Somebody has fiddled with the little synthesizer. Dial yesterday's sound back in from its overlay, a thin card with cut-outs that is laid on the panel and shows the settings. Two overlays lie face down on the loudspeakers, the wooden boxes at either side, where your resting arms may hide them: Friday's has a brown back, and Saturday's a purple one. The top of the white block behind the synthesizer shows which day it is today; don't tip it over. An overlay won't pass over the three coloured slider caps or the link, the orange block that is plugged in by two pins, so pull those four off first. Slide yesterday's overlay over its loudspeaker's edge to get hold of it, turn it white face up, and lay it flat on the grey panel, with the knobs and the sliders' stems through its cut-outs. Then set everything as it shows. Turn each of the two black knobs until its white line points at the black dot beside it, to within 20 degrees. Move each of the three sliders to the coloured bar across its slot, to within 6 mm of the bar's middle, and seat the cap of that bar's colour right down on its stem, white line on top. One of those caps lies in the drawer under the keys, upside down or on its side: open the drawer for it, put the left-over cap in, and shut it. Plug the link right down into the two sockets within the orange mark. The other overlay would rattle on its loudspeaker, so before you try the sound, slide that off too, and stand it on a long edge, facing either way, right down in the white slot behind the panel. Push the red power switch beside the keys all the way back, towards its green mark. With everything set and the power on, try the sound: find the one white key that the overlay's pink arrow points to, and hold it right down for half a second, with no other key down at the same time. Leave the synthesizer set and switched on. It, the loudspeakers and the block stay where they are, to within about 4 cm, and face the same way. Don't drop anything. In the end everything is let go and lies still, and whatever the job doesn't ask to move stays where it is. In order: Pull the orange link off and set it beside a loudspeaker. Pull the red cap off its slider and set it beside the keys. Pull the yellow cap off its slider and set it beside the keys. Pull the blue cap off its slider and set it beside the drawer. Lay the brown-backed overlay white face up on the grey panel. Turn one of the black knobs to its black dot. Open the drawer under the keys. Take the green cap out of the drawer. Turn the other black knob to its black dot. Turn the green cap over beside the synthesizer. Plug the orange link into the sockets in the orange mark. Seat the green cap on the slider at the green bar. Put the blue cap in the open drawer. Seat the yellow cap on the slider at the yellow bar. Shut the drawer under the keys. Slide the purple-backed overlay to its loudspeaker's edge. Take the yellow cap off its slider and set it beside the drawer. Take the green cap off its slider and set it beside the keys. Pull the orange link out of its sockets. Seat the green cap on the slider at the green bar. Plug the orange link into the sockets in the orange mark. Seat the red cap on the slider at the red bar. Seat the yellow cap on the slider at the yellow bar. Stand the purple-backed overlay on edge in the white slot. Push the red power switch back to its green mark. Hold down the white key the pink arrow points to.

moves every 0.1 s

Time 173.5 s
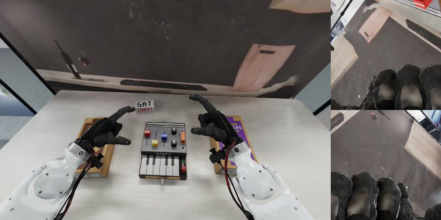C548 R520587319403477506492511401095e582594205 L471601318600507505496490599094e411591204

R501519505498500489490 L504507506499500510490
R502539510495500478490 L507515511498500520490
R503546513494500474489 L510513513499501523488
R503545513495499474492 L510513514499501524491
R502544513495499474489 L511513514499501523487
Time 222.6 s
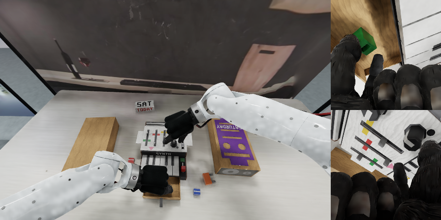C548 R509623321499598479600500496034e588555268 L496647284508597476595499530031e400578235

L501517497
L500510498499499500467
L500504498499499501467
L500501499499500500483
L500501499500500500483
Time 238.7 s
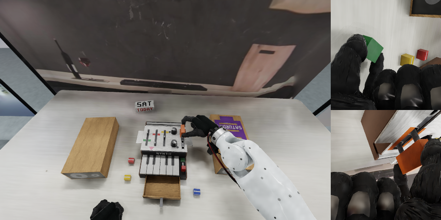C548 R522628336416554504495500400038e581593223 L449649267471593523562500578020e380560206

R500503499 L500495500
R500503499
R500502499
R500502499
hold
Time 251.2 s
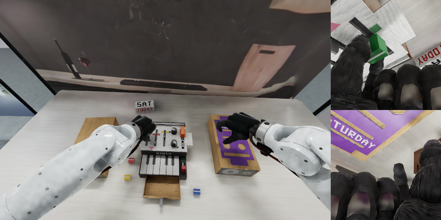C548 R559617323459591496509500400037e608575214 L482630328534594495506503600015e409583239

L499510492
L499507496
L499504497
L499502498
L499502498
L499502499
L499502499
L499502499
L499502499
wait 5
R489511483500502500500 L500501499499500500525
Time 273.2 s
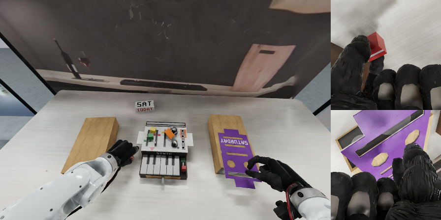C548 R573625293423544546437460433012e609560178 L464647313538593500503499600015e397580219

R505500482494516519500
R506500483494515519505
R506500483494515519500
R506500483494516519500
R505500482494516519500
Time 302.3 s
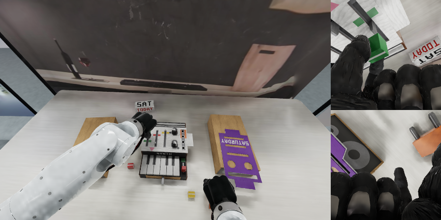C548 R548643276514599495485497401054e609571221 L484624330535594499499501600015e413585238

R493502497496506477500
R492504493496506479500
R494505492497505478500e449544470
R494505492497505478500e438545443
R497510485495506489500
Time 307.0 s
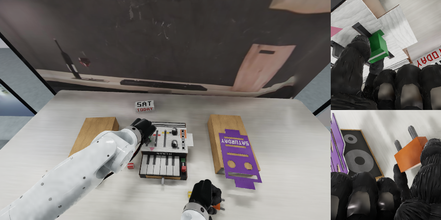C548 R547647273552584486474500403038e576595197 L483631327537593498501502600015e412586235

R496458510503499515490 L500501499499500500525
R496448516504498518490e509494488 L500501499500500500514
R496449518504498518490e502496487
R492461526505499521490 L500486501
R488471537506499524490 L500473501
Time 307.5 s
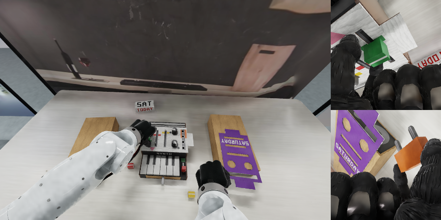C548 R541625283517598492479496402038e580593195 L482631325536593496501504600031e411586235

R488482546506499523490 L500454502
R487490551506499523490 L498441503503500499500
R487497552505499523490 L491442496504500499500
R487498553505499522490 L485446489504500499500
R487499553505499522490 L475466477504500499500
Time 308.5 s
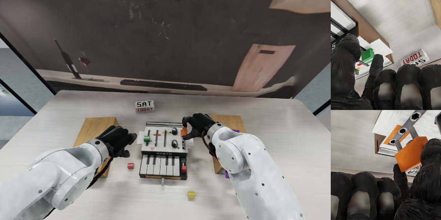C548 R523621329438578505491499400038e570598215 L466617309538593501500499600031e392576218

R496508525504499523490 L494551494
R499512514503498523490e500499507 L496550495
R502511506501499513490e503499504 L497549495
R504506503 L497549496
R501499502 L499528498
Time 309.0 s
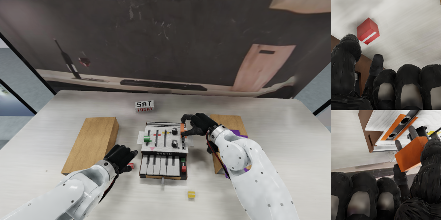C548 R521625336418557506493501400038e568598219 L463644306537593500500500600031e396580212

R501499502 L500507501
L502494505
L502494505
L502494505
L502494505
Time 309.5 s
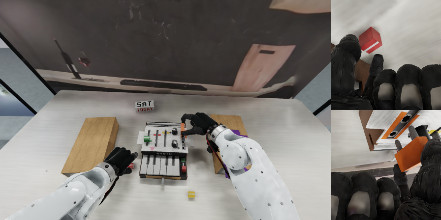C548 R521625336418557506493501400038e568598219 L463647305537593499500501600031e396581212

L502495504
L501497503
L501498502
hold
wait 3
R502503499500499503490 L500507503501496500500
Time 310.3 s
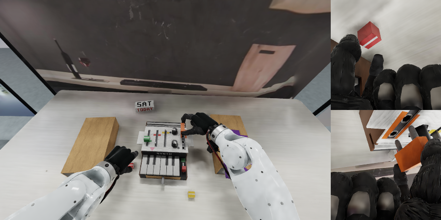C548 R522625336418557506493501400038e568598219 L464646306537593500500500600031e396581212

R503507498499498506490 L501515505501493500500
R505509499499499503490 L502519501499496500500
R503507500 L502518498
R501507499 L500510499500500500467
R500508499 L500504498500500500467
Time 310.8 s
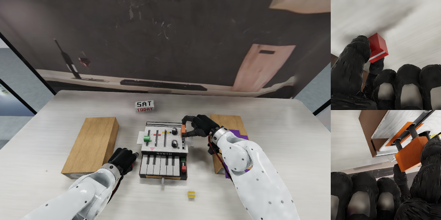C548 R522627336415553504495501400038e569598219 L464652307537593504494498600015e400584212

R500505499 L500502498500500500489
R499503499 L500502498499500500489
L500502498499500500489
L500502498
L500492498
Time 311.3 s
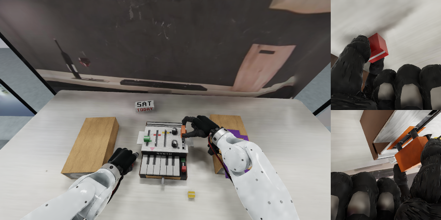C548 R523628336415553504495500400038e569598219 L464652307537593503494499600015e400584212

L500483498
L499486501
L499495501
hold
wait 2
R500505500
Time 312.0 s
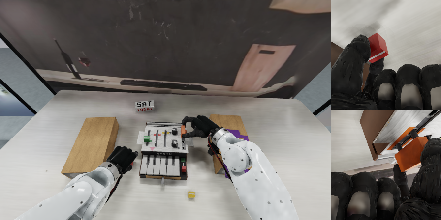C548 R522629336415553504495500400038e569598219 L464648307538593503494499600015e399583212

R500510500
R500508499
R500503500
R500502499
R500502499
R501502499
R501502499
R500502499
R500502499
R501502499
R501502499
R500502499
R500502499
R501502500
R501502500499500500525 L503479502
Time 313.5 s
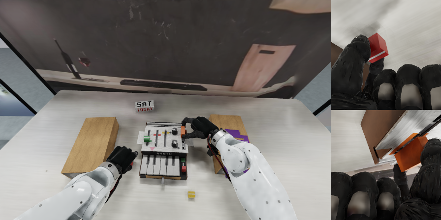C548 R522630336415553504495501400038e569598220 L464647306537593502494500600015e399583213

R500502499499500500525 L507458503
R500502499499500500517 L510444507
R500498501 L510444507
R500485501 L512446509502502500490
R500472502 L515446511
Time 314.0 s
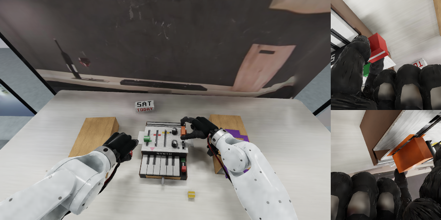C548 R522628335415553503496499400056e569598218 L468623308537593501495501600015e397581218

R501470486501501497500 L528458517501502500490
R503478468501501494500 L540469523501503499490
R502495452500500492493 L547489525501504499490
R503508446499500491493 L547503526501504500490
R502515442499501490492 L538525519500504501490
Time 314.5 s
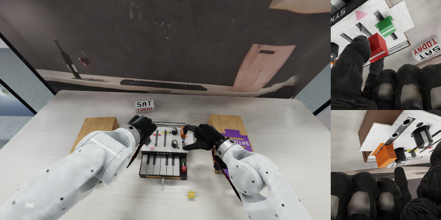C548 R523624317423564505494500400050e573596201 L487616319537593501499500600015e410586233

R501515441499501490495e516484447 L528538515500503501490
R500514440498500491494e518480449 L514528506
R501514440498499491495 L506509501
R500519443498500491494 L502499501
R500524445498500491500 L502499501
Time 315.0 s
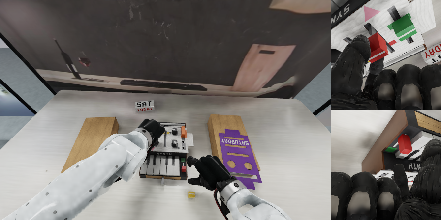C548 R525631292435576506492501400039e578588179 L492625321536593499501501600015e416588235

R498536456498500492500
R499547467498500492500
R499532482498500495500
R498511493
hold
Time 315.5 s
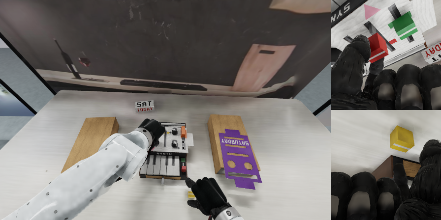C548 R525645278443582504492499400037e578583171 L492624322536593499501500600015e416588235

Re504499502
Re505499502
hold
hold
hold
R501507503500498501500 L499504499500502499490
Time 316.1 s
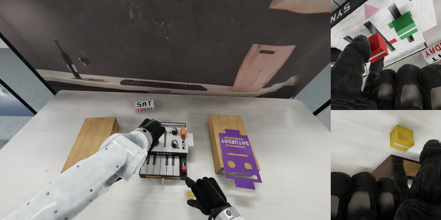C548 R524645279443582504493500400037e579583172 L493624322536593499502500600015e416588235

R501515505500496500500 L498508499501504498490
R502518504500497499500 L495510498
R501516502 L496508498
R500509500500500500464 L499505499
R500503500500500500464 L499505500
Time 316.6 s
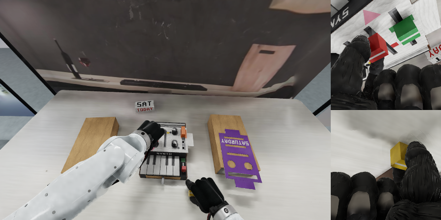C548 R525652280443582502496500400014e579585175 L492627322538593499505499600015e414588234

R499500500500500500490 L499507499
R500500500500500500490 L500508499
R500500500500500500490 L500506499
L499504499
R500491500 L500502499
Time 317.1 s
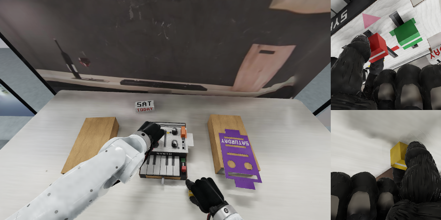C548 R525651280443582502496500400014e579585175 L492629322538593499505499600015e415589233

R500482500 L500502498
R501487500 L500502498
R501496499 L499501498
R501501498
R501501499
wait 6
L500501507
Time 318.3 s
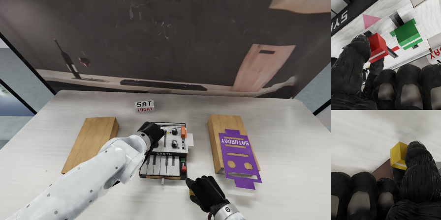C548 R525647280443582502496500400014e580584174 L492629322538593499505499600015e415589234

L501501515
L501499521
L501495524
L500495524
L500495524
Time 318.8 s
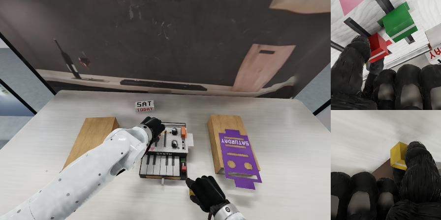C548 R525647280443582502496500400014e580584174 L492631329537593498505501600015e418588238

L500499518
L500503512
L500503507
L499501503
hold
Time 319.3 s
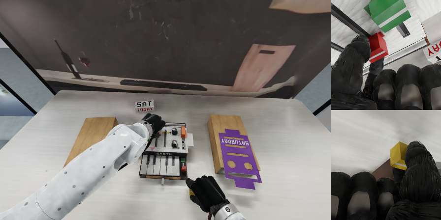C548 R525647280443582502496500400014e580584174 L493631334538593499505499600015e420588240

hold
R498479505 L499501501499500500524
R496458509 L499501501499500500524
R494445514 L499501501500500500515
R494445514 L501498501
R490450523502499500490 L501485501
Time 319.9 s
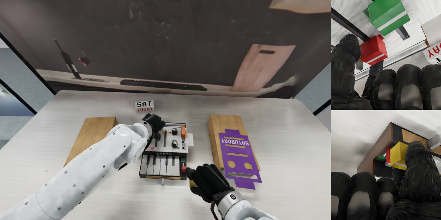C548 R523628284443582500496498400014e580585177 L492631333538593498505500600031e419588240

R487454532e497520535 L501473501
R481469542502499500490e490526549 L486466500
R477482549 L471467496
R476491552 L454481493501500499500
R476494553501499500490 L448493489
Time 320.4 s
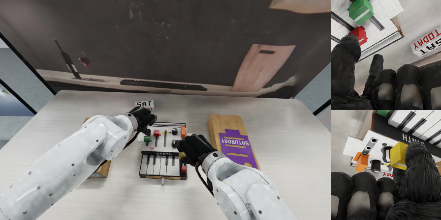C548 R515618302444583500497498400014e575595196 L483618331539592498506499600031e411585238

R476496552 L442500488500500499500
R475495552 L443499488
R475497551501499499490 L442499488500500500500
R475497551e481497554 L443499488500501499500
R478510545e485494544 L443499488
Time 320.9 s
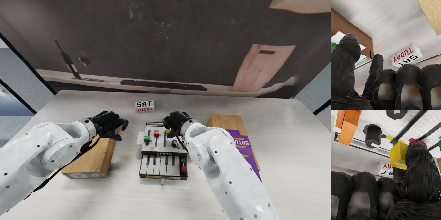C548 R503619330445584500498498400014e563598223 L453618325542591497508499600031e391574223

R482522539501499499490 L441500487500500500500
R489518520 L465500492
R494503507 L486502497
R497497502
R498498501
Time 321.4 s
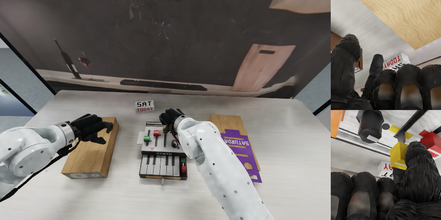C548 R499625337446584499498498400014e560597231 L441618322542591497508499600032e384567217

R498498501
R498498501
R498498501
R498499501
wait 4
R500504500498500500490
R501507500496500501490
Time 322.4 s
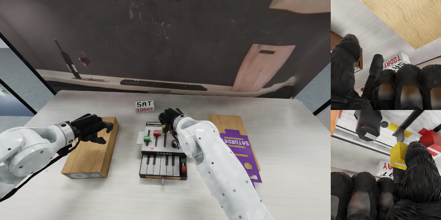C548 R499625337446584498499497400014e560596231 L441618322542591497508499600032e384567217

R501506500496500501490
R502504501
R501503501
R501504500
R501503500
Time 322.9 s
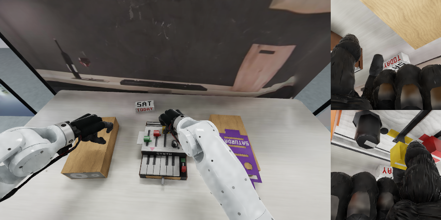C548 R499627337445584496499494400014e559596232 L441618322542591497508499600032e384567217

R500505500
R500508500
R501506500
R501503499
hold
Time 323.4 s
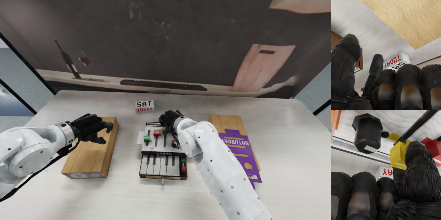C548 R499629337445584496499494400014e559596232 L441618322542591497508499600032e384567217

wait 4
R501505499
R501509499
R501507499
R500503499
R500502500
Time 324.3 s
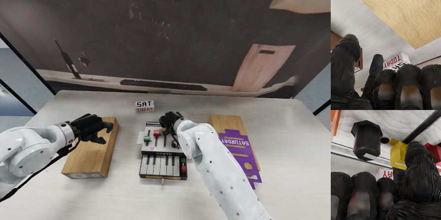C548 R499631337445583496499494400014e559596232 L441618322542591497508499600032e384567217

hold
hold
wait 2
R500501500499500500525
R500501499499500500525
R500501499500500500515
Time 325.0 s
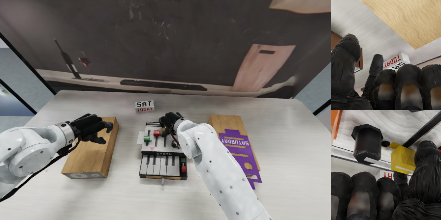C548 R499632337445584495499493400030e559596232 L441618322542591497508499600032e384567217

R500498501
R500498501
hold
hold
R500486500
R500473501
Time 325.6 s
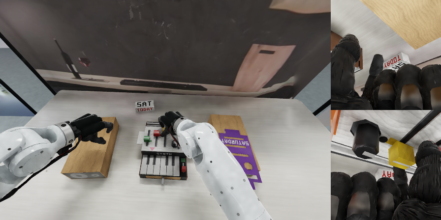C548 R499629336445583495499493400031e560596231 L441618322542591497508499600032e384567217

R514465497500498504500
R529462493500495507500
R548473488499494509500
R555483485498492511500
R561490484498492510500
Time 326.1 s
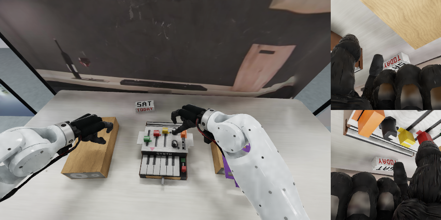C548 R515614330433572485514492401031e572595228 L441618322542591497508499600032e384567217

R561489484498492510500
R560489483498492511496e541487487
R560490484498493511500e540484490
R561492484497493510500
R560492483497492510500
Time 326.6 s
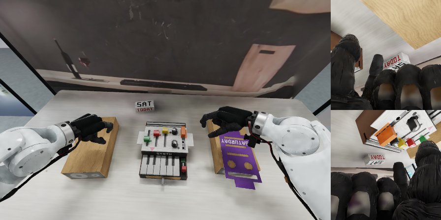C548 R543607321422555469533494406031e591588222 L441618322542591497508499600032e384567217

R559491483497493510500
R558491483496494511500
R556493479492499514500
R554497476488505517500
R541505472483512517500
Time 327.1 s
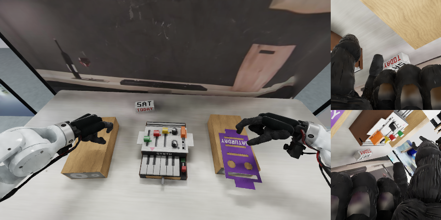C548 R567601311413530461540495408031e603579220 L441618322542591497508499600032e384567217

R529511471479517515500
R516513470479519514500
R509513472479520513500
R504513473479520513500
R501514474479521513500
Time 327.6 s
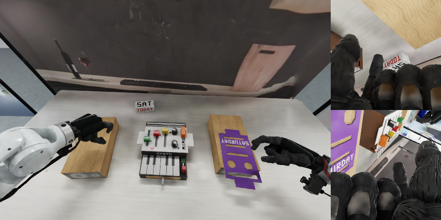C548 R575605299401495490511466406031e604577196 L441618322542591497508499600032e384567217

R500513474480521513500
R500512473480521513500e485488451
R501512474479521513500e483486454
R500513474479520512500
R500511475480521512500
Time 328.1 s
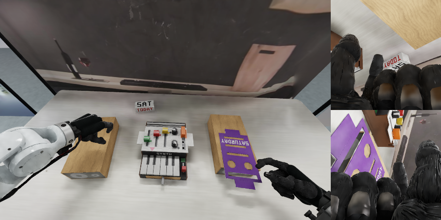C548 R576612287409476534489434426031e596572172 L441618322542591497508499600032e384567217

R500510475480521513500
R500510475480521513500
R501510476479521512500
R500511478480521512500
R500513481480521512500
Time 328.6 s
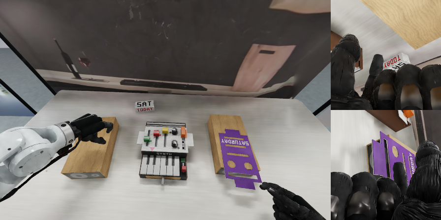C548 R577617276436479574485409462031e581566156 L441618322542591497508499600032e384567217

R499521488480522513500
R499527494481522513500
R494532509484519512500
R492534522486516510500
R494519518494508506500
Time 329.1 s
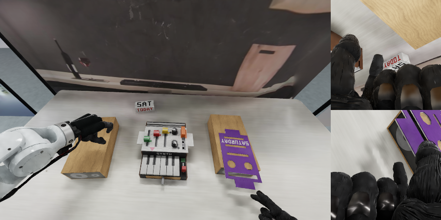C548 R576634276471500596498400500031e564576158 L441618322542591497508499600032e384567217

R497503510500502502500e498508507
hold
hold
hold
hold
R495500511500501500500
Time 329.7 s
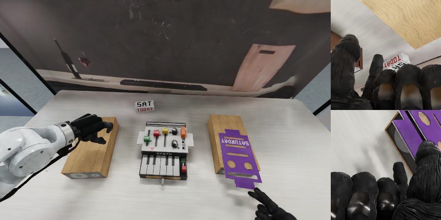C548 R575634278472501596499400500031e563579161 L441618322542591497508499600032e384567217

R491501522500503500500
R490499526
R492499523e509511515
R496499513501500501471e512504507
R498500504500499500471
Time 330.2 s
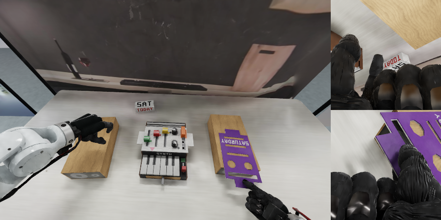C548 R572634287474500597500400500002e563584166 L441618322542591497508499600032e384567217

hold
hold
hold
R500489500
R500478500
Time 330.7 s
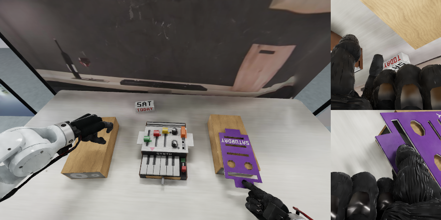C548 R571632287474501596500400501000e563584166 L441618322542591497508499600032e384567217

R501471501e508494495
R501471500e513493494
R501484498
R501494499
hold
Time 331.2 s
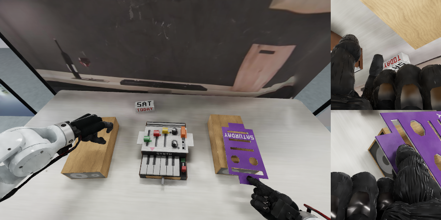C548 R571623287474500597500400500000e567582165 L441618322542591497508499600032e384567217

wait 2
R495490508505494494500
R488481516510488488500
R482477519512485486500e542489505
R481478518512486486500e542489508
R481481519512485486500
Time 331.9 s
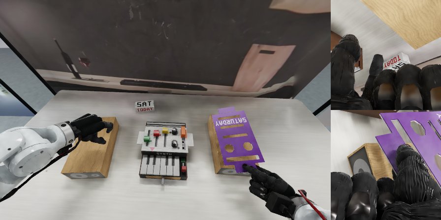C548 R566614296455490589480404480000e581579168 L441618322542591497508499600032e384567217

R480482520512485487500
R481485522512485486500
R480487522512485486500
R480489523512486486500
R480490524512486486500
